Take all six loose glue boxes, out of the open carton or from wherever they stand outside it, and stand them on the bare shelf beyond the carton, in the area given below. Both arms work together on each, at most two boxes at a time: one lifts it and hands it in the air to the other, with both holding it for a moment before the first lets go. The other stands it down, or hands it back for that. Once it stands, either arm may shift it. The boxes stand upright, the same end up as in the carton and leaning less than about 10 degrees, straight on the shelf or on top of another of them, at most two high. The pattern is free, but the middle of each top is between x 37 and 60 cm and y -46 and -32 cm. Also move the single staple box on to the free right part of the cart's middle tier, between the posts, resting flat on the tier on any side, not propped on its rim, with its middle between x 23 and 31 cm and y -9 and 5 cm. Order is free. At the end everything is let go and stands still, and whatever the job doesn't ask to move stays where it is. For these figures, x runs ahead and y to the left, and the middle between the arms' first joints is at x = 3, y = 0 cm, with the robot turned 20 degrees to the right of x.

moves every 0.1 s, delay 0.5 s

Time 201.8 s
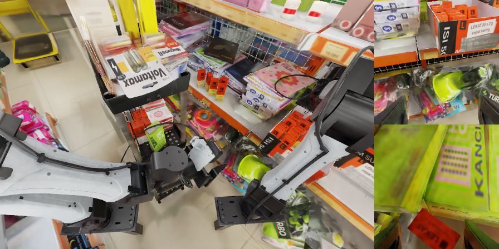C552 R635615371546568558576504435054 L527607302584526548550501413065

R499501500500499500495
R499501500500499500495
R499501500500499500490
R499501500500499500490
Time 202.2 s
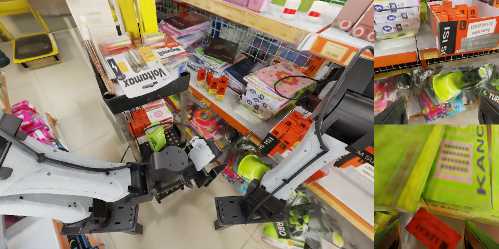C552 R635616371545568557576504435054 L527607302584526548550501413065

R499501500500499500490
R499501500500499500490
R500501500500500500495
R500501499500500500495
R500501499500500500495
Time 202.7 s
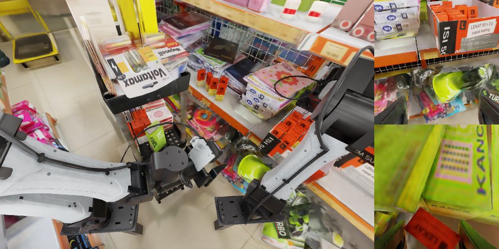C552 R635616371545568557576504435044 L527607302584526548550501413065

R500501499500500500505
hold
hold
hold
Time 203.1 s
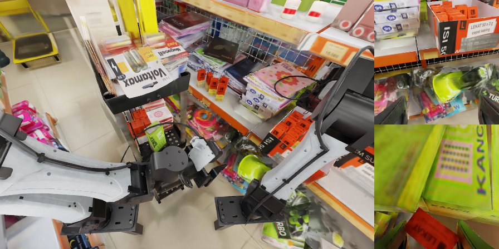C552 R635616371545568557576504435042 L527607302584526548550501413065

R500497497503498500500
R499493494505495500500
R497492491507491502500
R497489489510489502500
R498485488512486502500
R497482488514484502500
R496478488516481502500
R494475488517479502500
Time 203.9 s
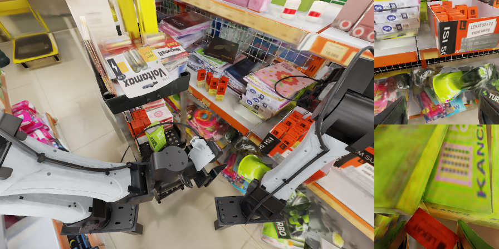C552 R636616371544567560577506437042 L527607302584526548550501413065

R492473487518477501500
R490470488518477499500
R487465485518478497500
R486460483519479494500
